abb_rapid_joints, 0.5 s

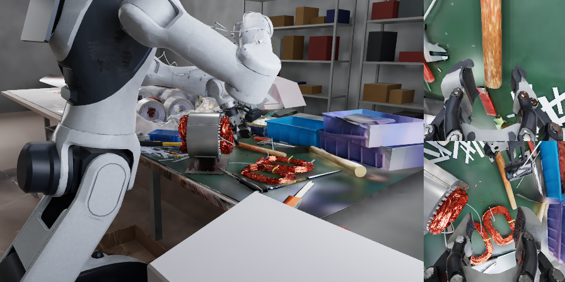R joints -39 -38 51 -118 -29 -32 71, 429 -127 266, 37 51 -78, 93 -20 30, 59. L joints 29 -86 -31 -48 74 -40 -48, 556 24 42, 29 -23 -93, -95 -13 -27, 48. Camera -448 -1048 396, 60 76 -24, 79 -62 0
T_ROB_R: MoveAbsJ [-39.4,-37.8,51.3,-118.0,-29.5,-32.0,70.9], vmax, fine, tool0;
T_ROB_R: g_MoveTo 58.7;
T_ROB_L: MoveAbsJ [29.1,-86.3,-30.6,-47.9,73.8,-40.2,-47.7], vmax, fine, tool0;
T_ROB_L: g_MoveTo 48.4;

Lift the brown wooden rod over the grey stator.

T_ROB_R: g_MoveTo 58.2;
T_ROB_L: MoveAbsJ [26.3,-90.9,-25.3,-36.1,75.6,-38.9,-38.8], vmax, fine, tool0;
T_ROB_L: g_MoveTo 36.9;
